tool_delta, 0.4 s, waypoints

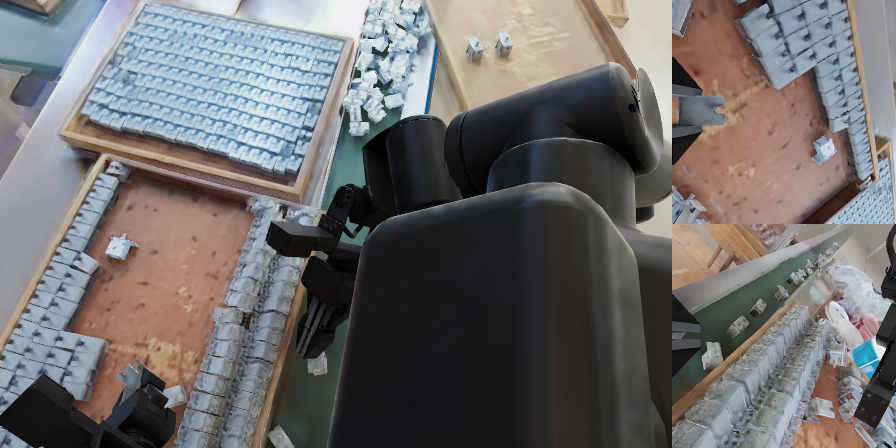R -36 679 126, -37 52 -77, -61 49 62, 6. L -254 659 68, -28 76 59, 70 -26 66, 21. Camera 830, 0 91 42, 100 0 0

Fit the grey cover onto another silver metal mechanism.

R515497484506502503494 L494506496490503507479
